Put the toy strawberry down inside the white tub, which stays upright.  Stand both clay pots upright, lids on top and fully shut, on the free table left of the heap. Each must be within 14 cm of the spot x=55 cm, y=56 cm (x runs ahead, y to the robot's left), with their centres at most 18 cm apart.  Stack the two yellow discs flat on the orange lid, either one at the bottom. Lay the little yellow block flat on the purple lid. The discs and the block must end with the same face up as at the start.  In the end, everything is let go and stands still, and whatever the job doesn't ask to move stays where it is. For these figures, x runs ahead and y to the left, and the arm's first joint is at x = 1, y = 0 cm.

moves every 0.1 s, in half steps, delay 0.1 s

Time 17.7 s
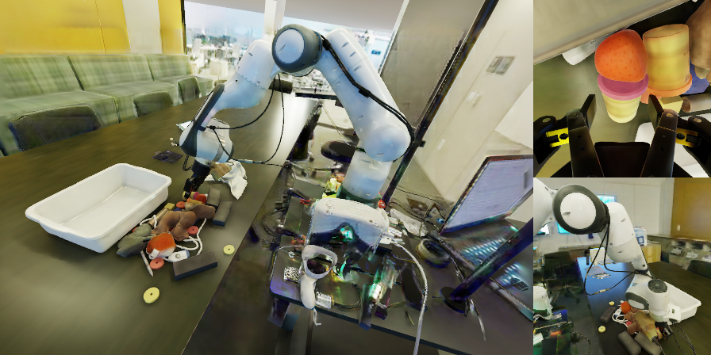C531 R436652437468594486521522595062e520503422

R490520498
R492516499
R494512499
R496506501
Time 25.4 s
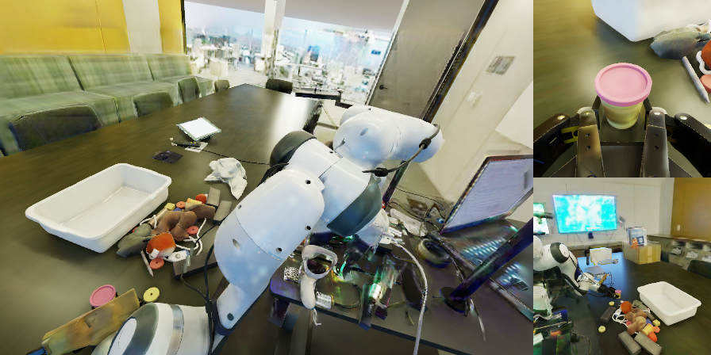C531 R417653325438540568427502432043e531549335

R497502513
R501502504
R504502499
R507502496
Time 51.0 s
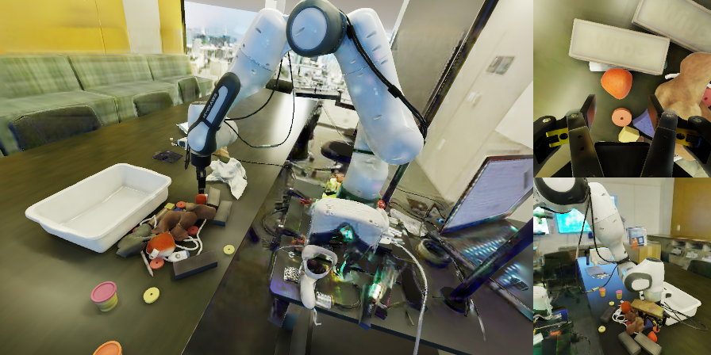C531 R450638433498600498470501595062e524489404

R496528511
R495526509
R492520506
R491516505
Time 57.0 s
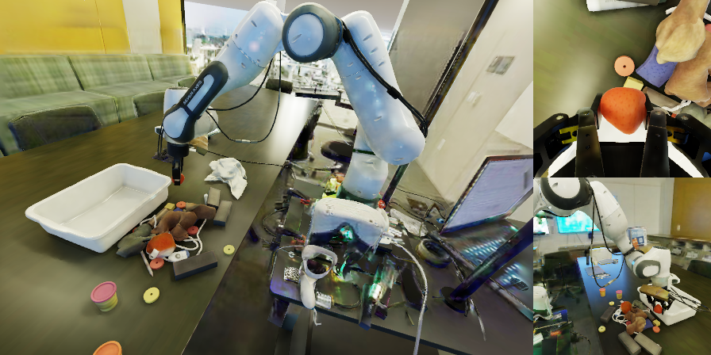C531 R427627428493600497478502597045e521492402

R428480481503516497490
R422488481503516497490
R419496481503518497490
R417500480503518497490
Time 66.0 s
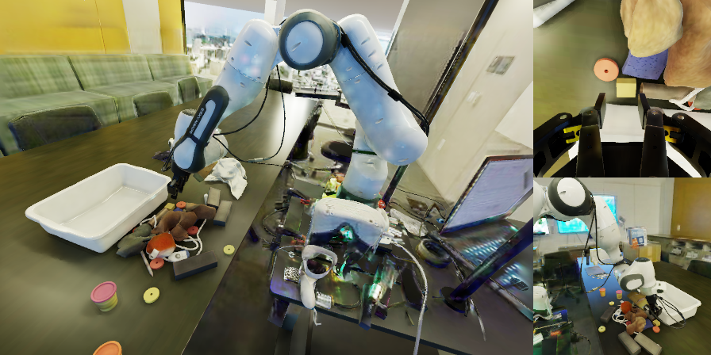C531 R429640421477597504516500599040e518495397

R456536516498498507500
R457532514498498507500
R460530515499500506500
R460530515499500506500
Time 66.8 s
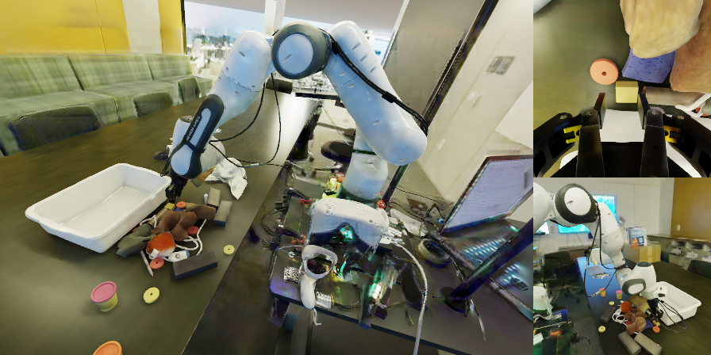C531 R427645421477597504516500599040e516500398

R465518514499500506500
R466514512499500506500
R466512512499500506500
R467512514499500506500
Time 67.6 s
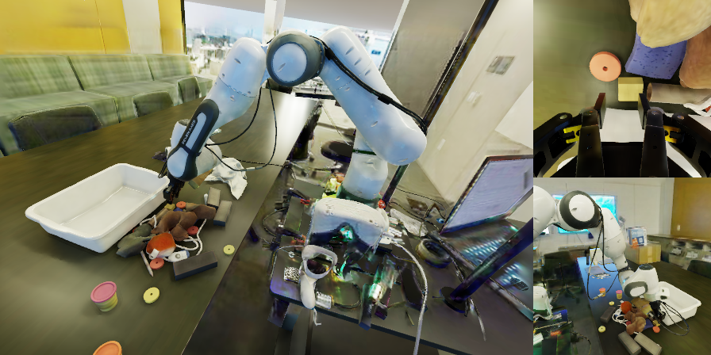C531 R423648423475597504516500599040e513504398

R496496498
R500494497
R504496499
R506496498
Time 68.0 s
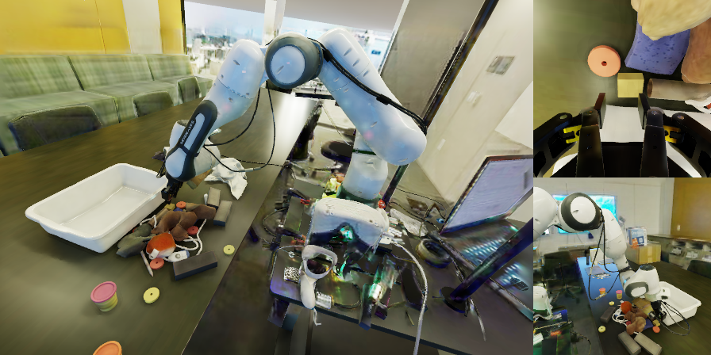C531 R421649423474597504516501599040e513506398

R507496499
R507496499
R507496499
R507496499
R507496499
R507496499
R504508499
R501518502
R497524500
R494530502
R491528502
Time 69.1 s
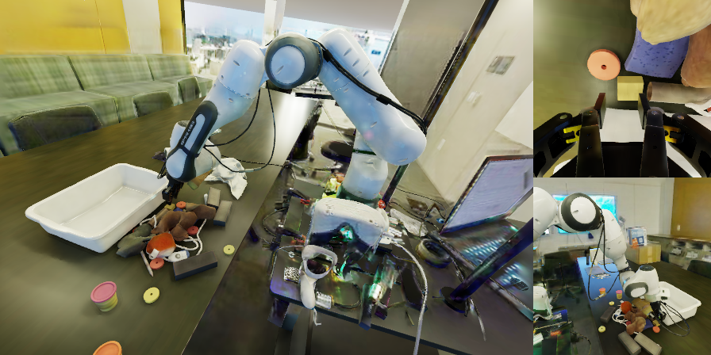C531 R422649423475597503516501599040e513506399

R490524503
R486518501
R482514497
R481512492
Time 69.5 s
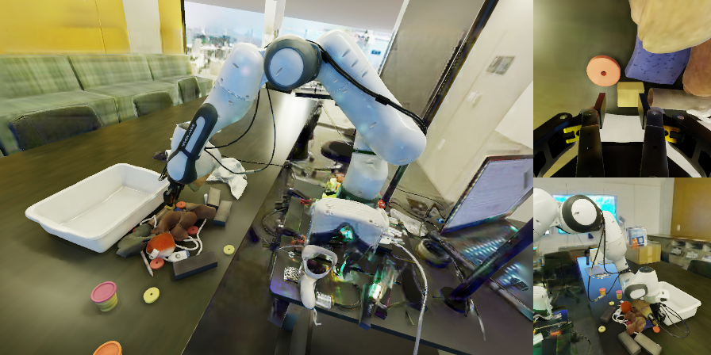C531 R423651422475597503516501599040e512507399

R482512491
R484510490
R484510490
R486510493
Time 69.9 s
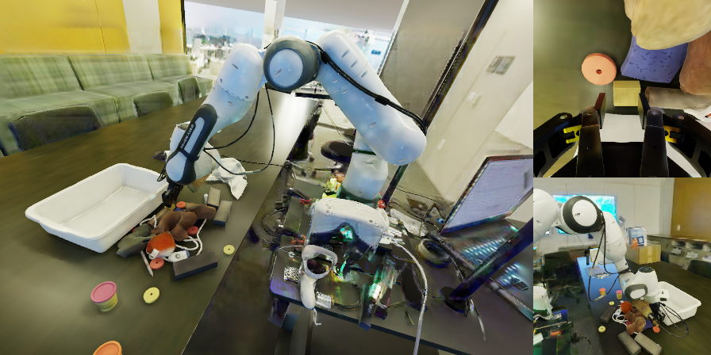C531 R422651421475597503515501599040e512507399

R488510495
R489510496
R487510497
R487514497
R490518498
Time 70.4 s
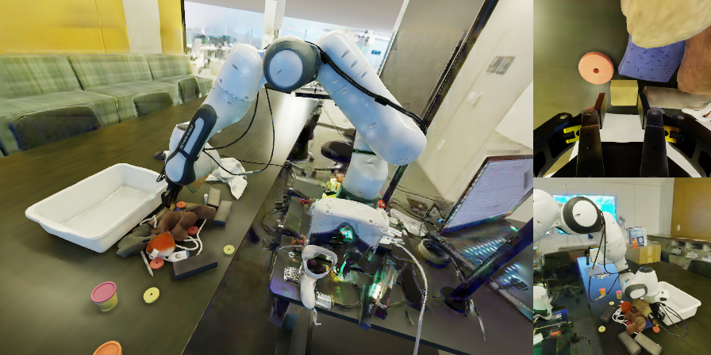C531 R422652421474597503515501599040e512508398

R493520501
R494522502
R495520504
R494520502
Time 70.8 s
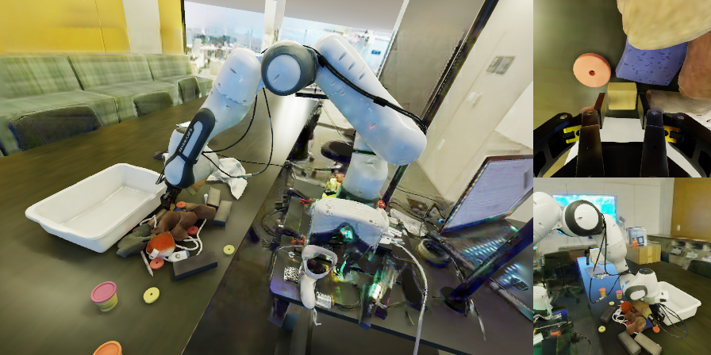C531 R421654420474597503515501599040e511510398

R496514501
R496508501
R496504501
R496502501
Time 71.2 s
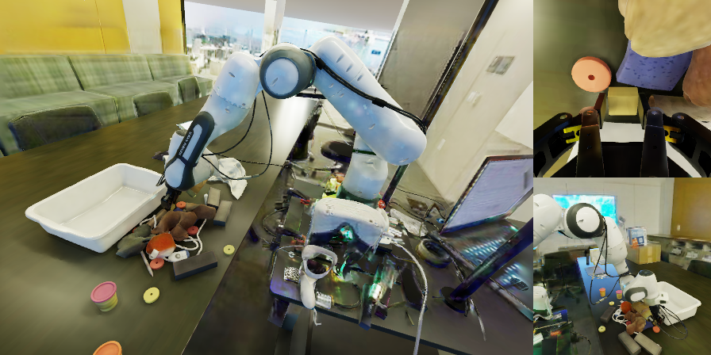C531 R421656420475597503515501599040e511512398

R496502501
R496502501
hold
hold
hold
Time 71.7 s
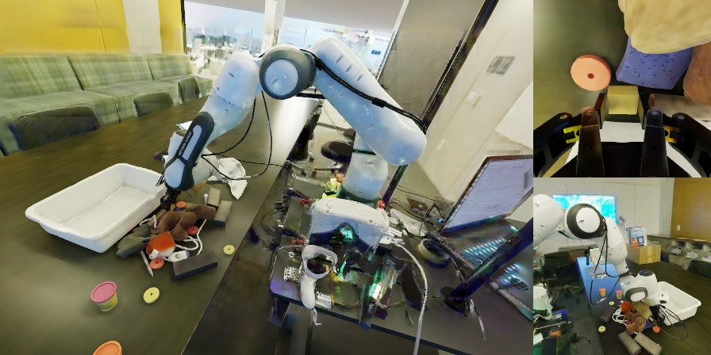C531 R421656420474597503515501599040e510512398

hold
hold
hold
R501498502500500500460
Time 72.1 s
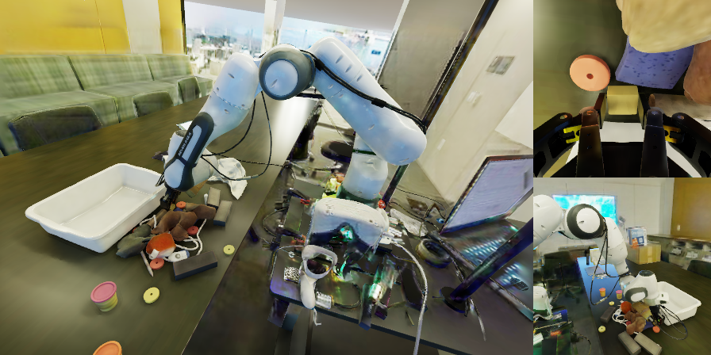C531 R420657420474597503516501599040e510512398

R501498502500498500460
R501498502500498500463
R503500500500498500467
R509484498500498500467
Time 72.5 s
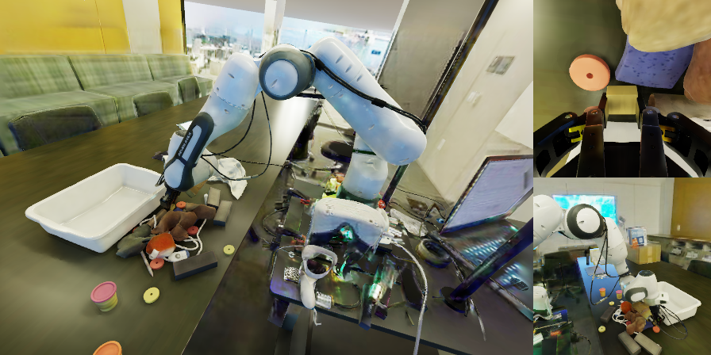C531 R420656420474597503516501599032e510512398

R514468499500498500467
R527438496
R543410493
R553394483
R560388472
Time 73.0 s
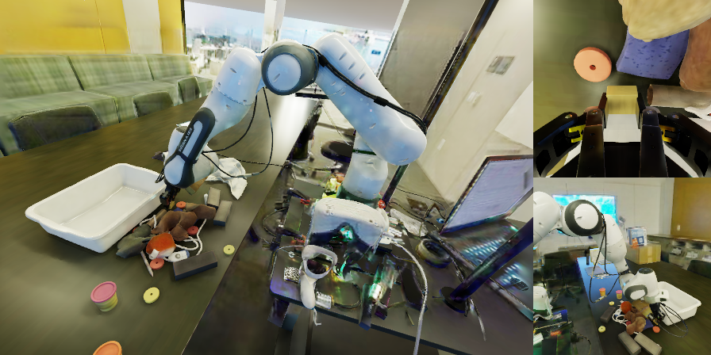C531 R420651421473596504516501599032e512508397

R559396446
R558408426
R552428408498500494490
R544444399496502493490
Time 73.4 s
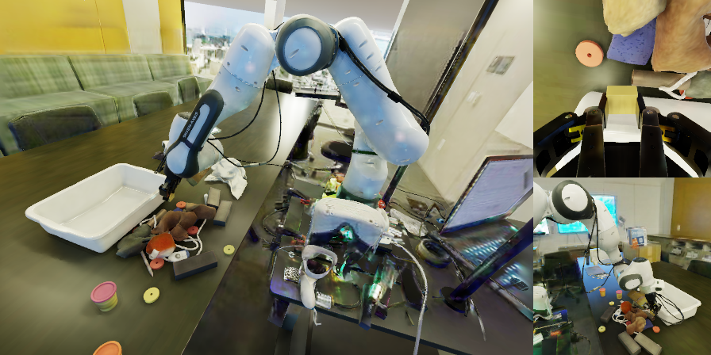C531 R423638414471596504515500599032e518497393

R538456407496502493490
R531466412498502491490
R527472416499500493490
R522476417499500493490
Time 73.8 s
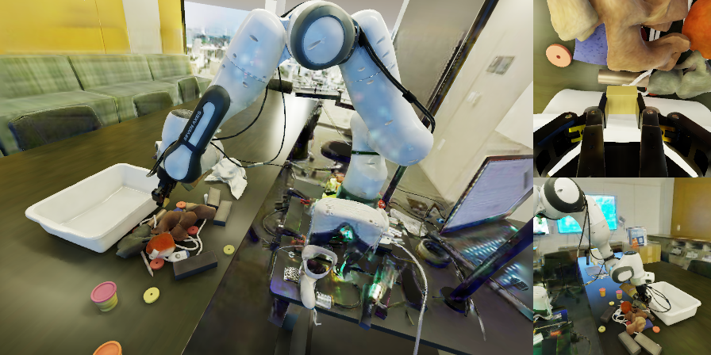C531 R424632399471596504515500599032e521492383

R520480417498500494490
R519482419496500493490
R516484422498500491490
R510484424499500493490
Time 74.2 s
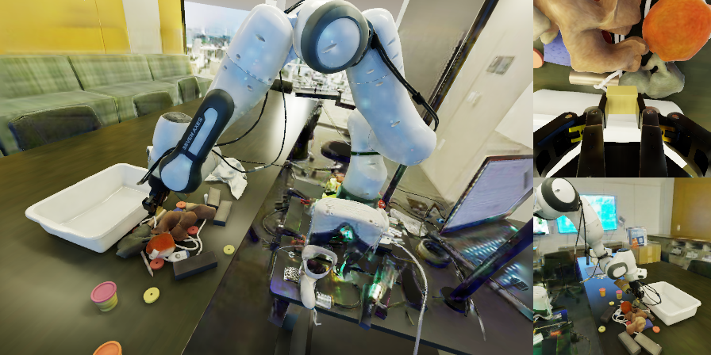C531 R424631386471596504515501599032e523492375

R503484422499500493490
R501488422499500493490
R499492423499500493490
R498496424501500494490
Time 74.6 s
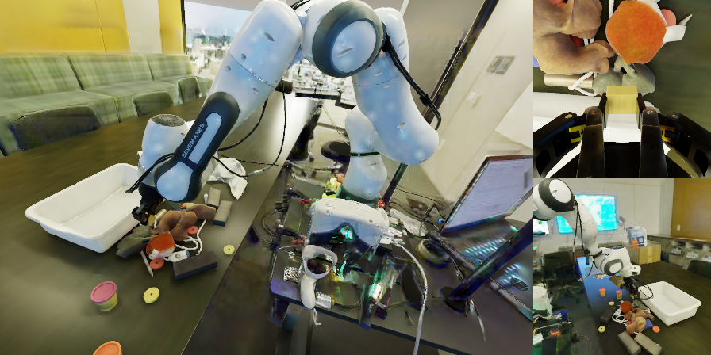C531 R423629373471596503515501599032e526492369

R496500426502500493490
R493504425502500493490
R490506425502500493490
R489506426503500495490
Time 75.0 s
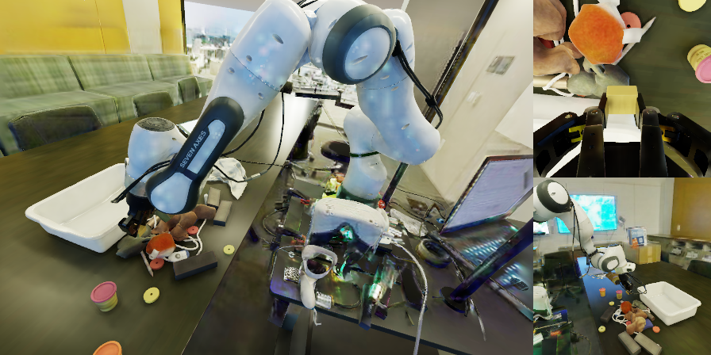C531 R422628360472596502515502599032e528493363

R489508426503502495490
R490508428503502495490
R489510426503500495490
R487512428503500495490
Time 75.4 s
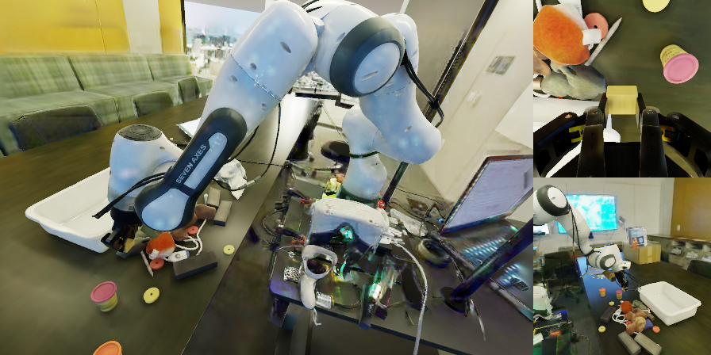C531 R420628347472596502515502599032e529496357

R487512428503500495490
R487518430503500495490
R487522430505500493490
R489520455505502493490
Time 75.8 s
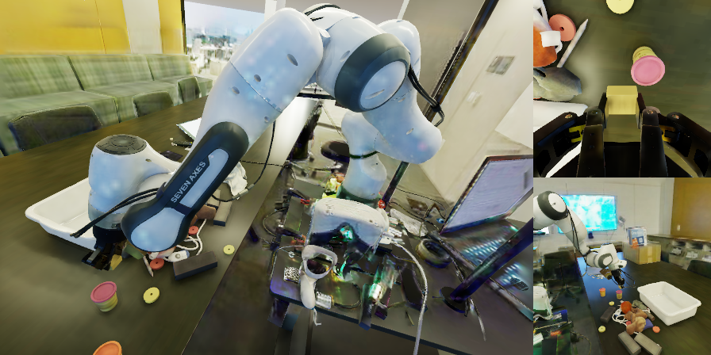C531 R419629334472596501515503599032e529500352

R491528464506502495490
R491532474505502496490
R494530479505500496490e485532494
R495534488503500495490
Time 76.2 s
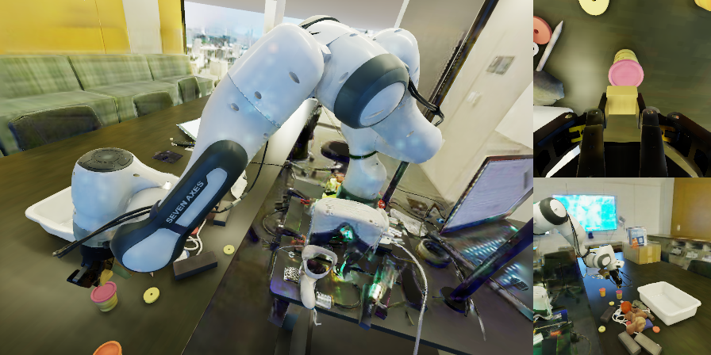C531 R418632327472596502515502599032e529505348

R498534494503500495490
R499534498502500493490
R500526500501500494490
R500524503
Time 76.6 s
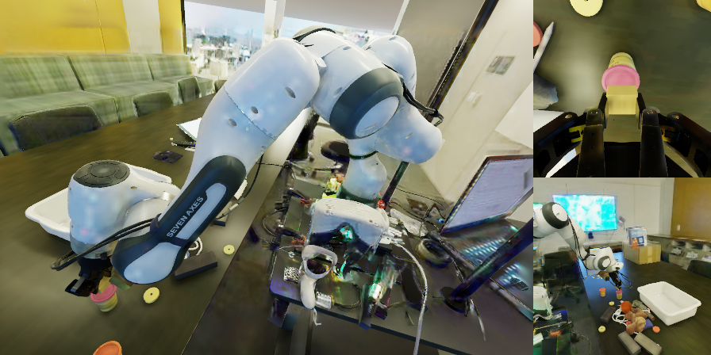C531 R417636325472596503515501599032e528508347

R500522503
R500522503
R500518503
R500518503
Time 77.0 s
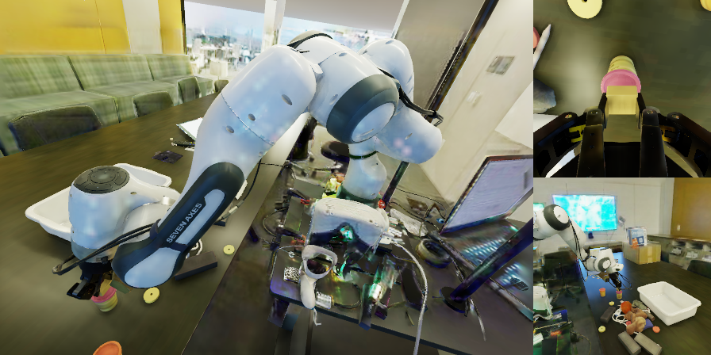C531 R417639325472596504515501599032e527510347

R500518503
R498516501
R498512501
R498508501
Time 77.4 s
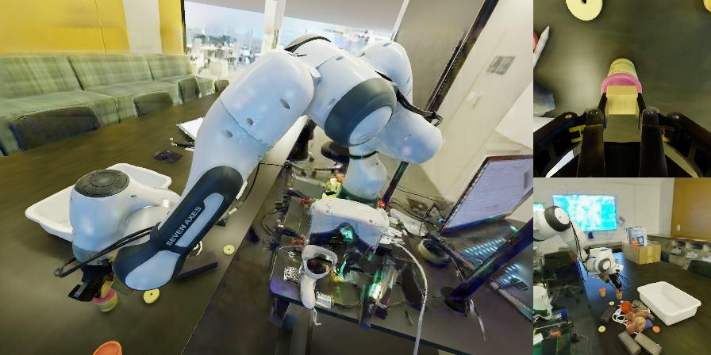C531 R417640325473596504515500599032e527511347

R498506501
R498506501
R500506503
R498506504
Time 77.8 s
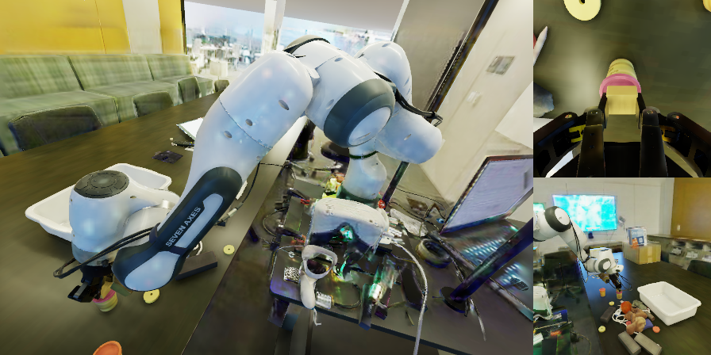C531 R417641325473596503515501599032e526512347

R500504503
hold
hold
R504500499
